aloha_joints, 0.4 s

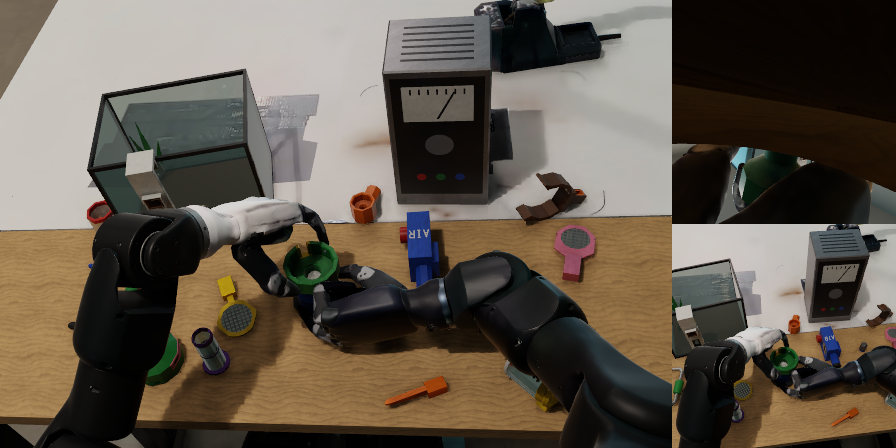R joints -51 -20 64 45 -133 23 -68, 452 21 25, 56 76 -34, -83 52 -19, 49, tips -18 68 182, -20 139 190, -26 87 129, -44 91 126, -64 96 121. L joints -33 -2 -5 -9 74 10 -71, 451 27 75, -13 -48 -87, 96 -27 0, 62, tips 9 83 159, 8 170 163, 19 114 109, 37 109 105, 54 114 103. Camera 12 -189 710, 60 23 -76, 19 -97 -14
[-0.581, -0.040, -0.089, -0.157, 1.289, 0.170, -1.231, 0.79, 0.009, 0.083, 0.159, 0.008, 0.170, 0.163, 0.019, 0.114, 0.109, 0.037, 0.109, 0.105, 0.054, 0.114, 0.103, -0.885, -0.347, 1.115, 0.783, -2.318, 0.408, -1.178, 0.58, -0.018, 0.068, 0.182, -0.020, 0.139, 0.190, -0.026, 0.087, 0.129, -0.044, 0.091, 0.126, -0.064, 0.096, 0.121]

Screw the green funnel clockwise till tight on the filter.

[-0.672, 0.136, -0.170, 0.005, 0.942, 0.009, -1.159, 0.23, 0.009, 0.083, 0.159, 0.008, 0.170, 0.163, 0.019, 0.114, 0.109, 0.036, 0.109, 0.105, 0.054, 0.114, 0.103, -0.887, -0.349, 1.127, 0.782, -2.320, 0.383, -1.188, 0.00, -0.018, 0.068, 0.182, -0.020, 0.139, 0.190, -0.026, 0.087, 0.129, -0.044, 0.091, 0.126, -0.064, 0.096, 0.121]
